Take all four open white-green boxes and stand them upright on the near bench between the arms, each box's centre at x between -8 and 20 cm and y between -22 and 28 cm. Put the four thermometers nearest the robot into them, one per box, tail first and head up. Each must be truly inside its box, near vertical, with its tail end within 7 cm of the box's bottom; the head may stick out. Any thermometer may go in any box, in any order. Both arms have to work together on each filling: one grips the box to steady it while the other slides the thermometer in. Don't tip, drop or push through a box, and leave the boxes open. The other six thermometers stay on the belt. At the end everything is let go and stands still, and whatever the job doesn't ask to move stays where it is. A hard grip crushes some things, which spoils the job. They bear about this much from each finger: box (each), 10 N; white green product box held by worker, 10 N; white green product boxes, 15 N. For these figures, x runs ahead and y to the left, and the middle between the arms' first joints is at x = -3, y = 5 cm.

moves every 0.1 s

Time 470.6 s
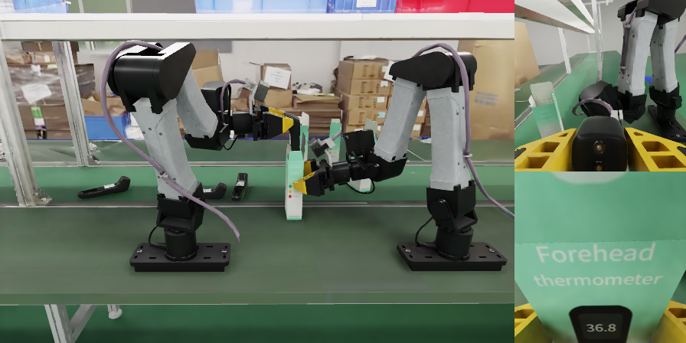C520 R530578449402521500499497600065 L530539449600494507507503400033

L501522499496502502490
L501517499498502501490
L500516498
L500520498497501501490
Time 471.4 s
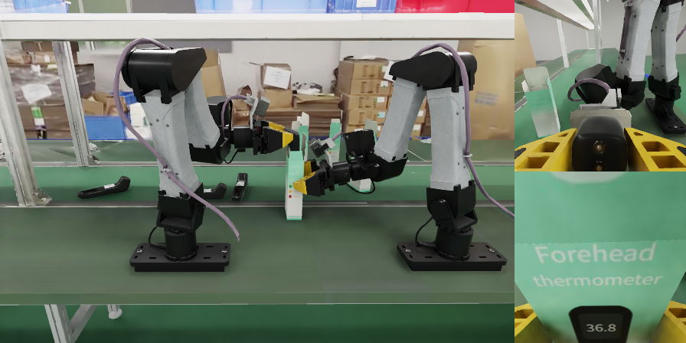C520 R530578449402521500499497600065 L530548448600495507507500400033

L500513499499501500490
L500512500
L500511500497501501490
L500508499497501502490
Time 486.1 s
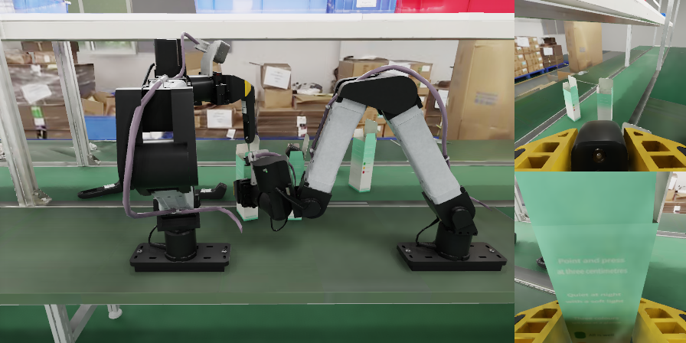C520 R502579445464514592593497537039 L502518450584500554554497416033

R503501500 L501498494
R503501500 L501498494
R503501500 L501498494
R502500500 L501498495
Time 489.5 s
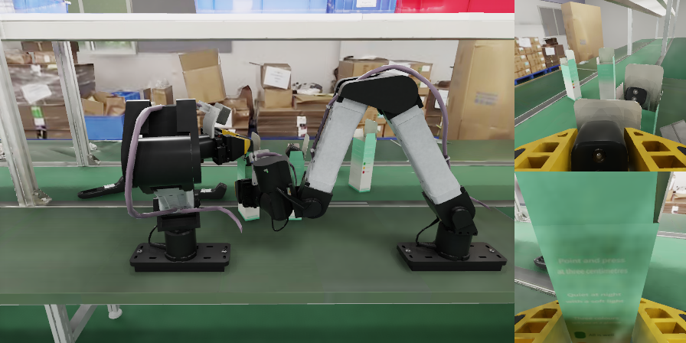C520 R503579445465514593593497536039 L501551449584499555555503416039

L501501499499501500510
hold
hold
hold
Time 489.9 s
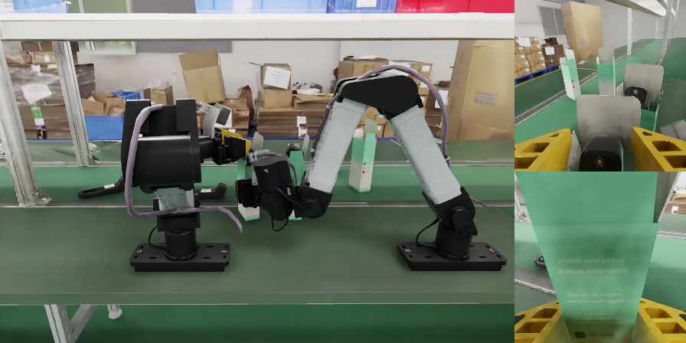C520 R503579445465514593593497536039 L501551449584499555555503416045

hold
hold
hold
hold
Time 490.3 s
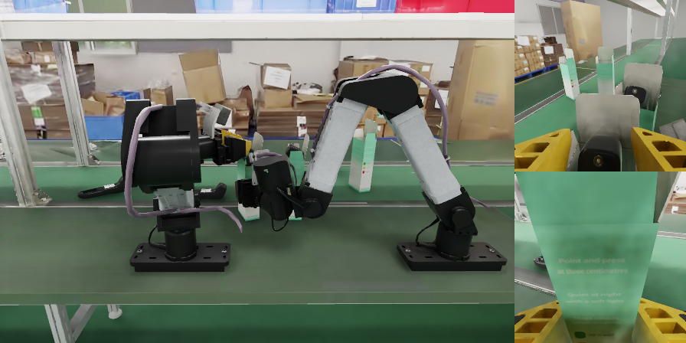C520 R503579445465514593593496536039 L501551448584500554554502416045

R500500500500500500531 L498489499503500501500
R500500501500500500531 L497478499506499502500
R497491494500499504515 L494469498508499502500
R496484487500499506500 L492462498509499503500
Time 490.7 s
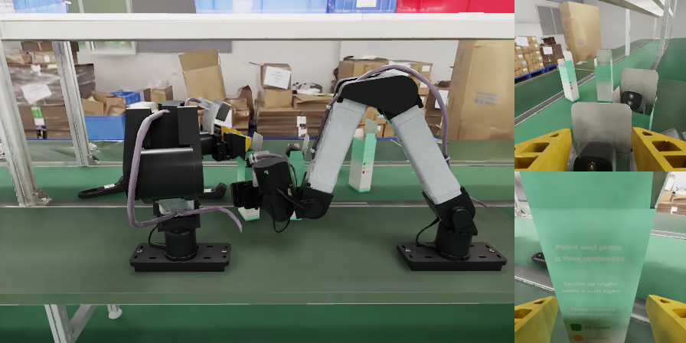C520 R503580445466515593593494536069 L501548447584500554554502416045

R499484484500499506500 L487472504502496504500
R501484480500499506500 L485479510498494507500
R503486479499500506500 L479482519500491511500
R505488479499500506500 L474482527504489516500
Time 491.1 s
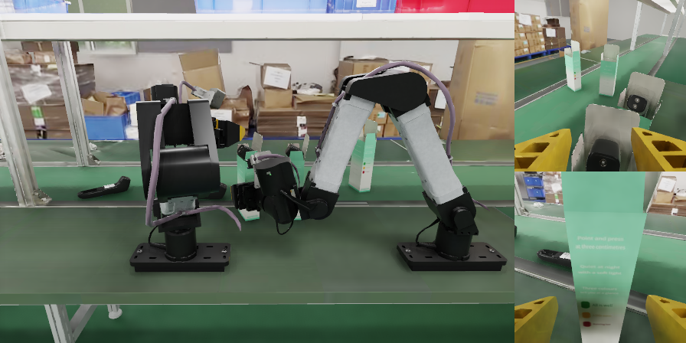C520 R504579440465515592593492537069 L496545450581510558559490420045

R507487475499500507500 L470487533506489519500
R509487471499500507500 L467492536506489521500
R516487468498500506500 L465497536504490523513
R523487468497500507500 L463500535502490523513
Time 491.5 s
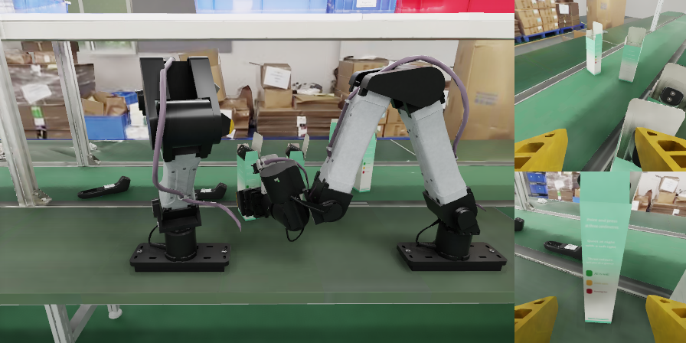C520 R509578430463517591591489539069 L487545459573527563567492426054

R532485476497500509500 L462502534502492524507
R536485483497500510500 L461505533500493524500
R539488492496500508500 L460506530499494524500
R538490495496500507500 L459508529498495524500
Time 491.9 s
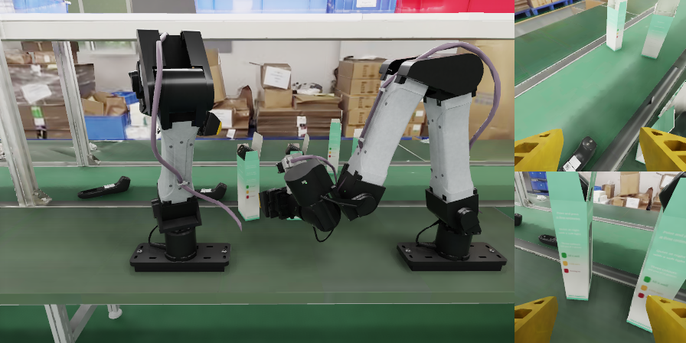C520 R523576426462519591591489540069 L476549467563545564572499430057

R536490503496501508500 L460509526497496522500
R534491508496502508500 L462509523497497521500
R535494511497502506500 L461510522497497521500
R536495512497502504500 L459511522496497521500
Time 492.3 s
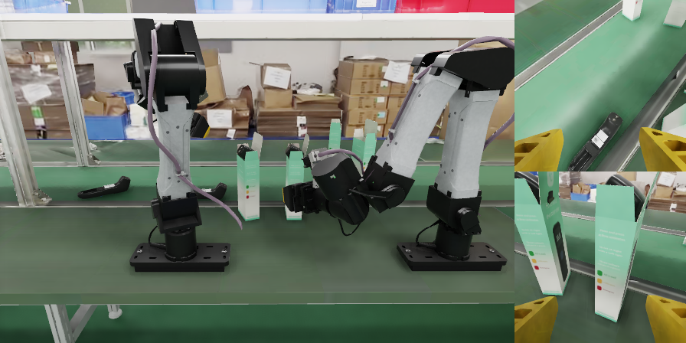C520 R534574428463520591592491539069 L467553473554559561572505431057

R536497515496502503500 L456512521494497520500
R534497516496501504500 L455513520494498520500
R531498519495501505500 L454513519494499520500
R530499521495501502500 L454513518494499520500
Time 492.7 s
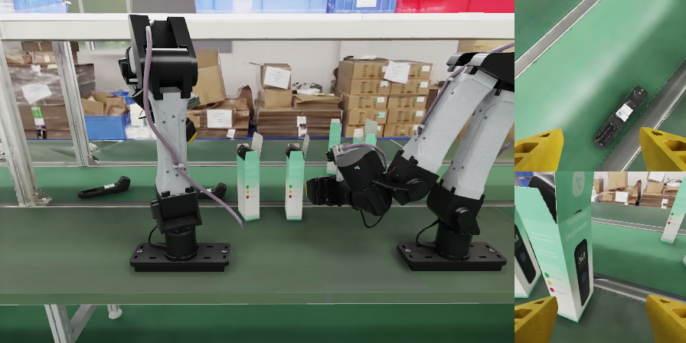C520 R550574435468522592594493534069 L454559478541574554571511431057

R527498524495501501500 L454513517493499519500
R524498525496501501500 L453513516493500519500
R521497526496500500500 L453513515493500518500
R519497526497500499500 L454513514493501518500
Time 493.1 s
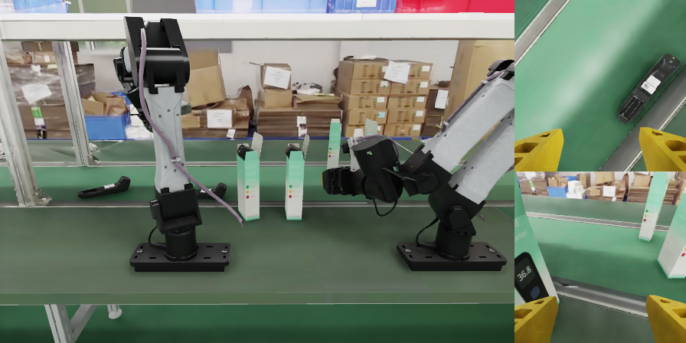C520 R562573445475525594596494527069 L442564483529584546568516428057

R517495527497499500500 L454513513492501517500
R516496527497498499500 L454513513492501517500
R515494527498496500500 L453513512491502517500
R514493527499495500500 L454513511490502517500
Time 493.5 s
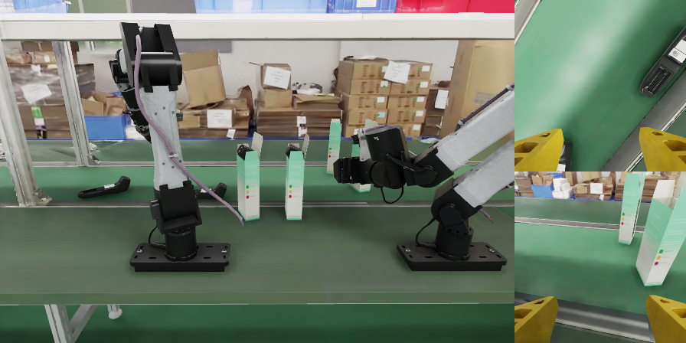C520 R572571455483527595598495519069 L430569486518592536563517424057

R514498526499493499500 L453513511490502517500
R514502525498492498500 L452513510490502517500
R514501524498491499500 L457514512489504517500
R514499523499491500500 L461514514489506517500
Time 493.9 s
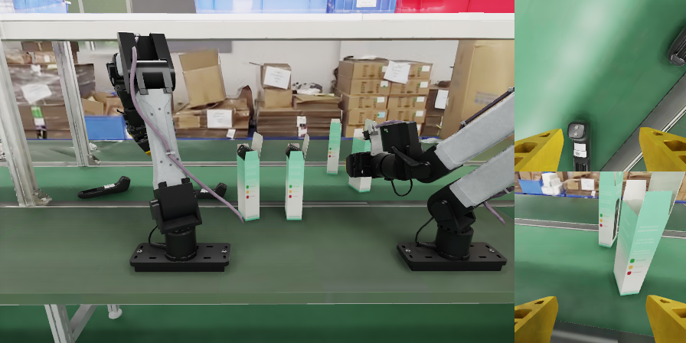C520 R581571464487529595598493516069 L420573489507596526558517420057

R515496522502490502500 L461515513487506517500
R516495522503489503500 L459516511486505518500
R517497519503488503500 L462517509485505518500
R513499516503486502500 L467517506485505517500
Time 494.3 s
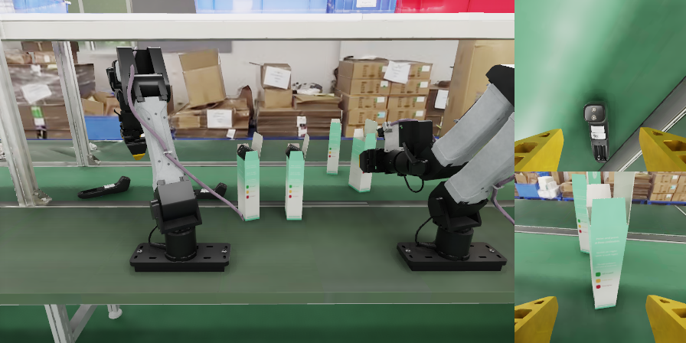C520 R593571472488528595599494514069 L409578492495599511552513415057

R503498510503486502500 L475512504488504514500
R494496511504486502500 L479513500490502511500
R490490514507486503500 L482514497491501509500
R491490517506488503500 L484516495491500507500
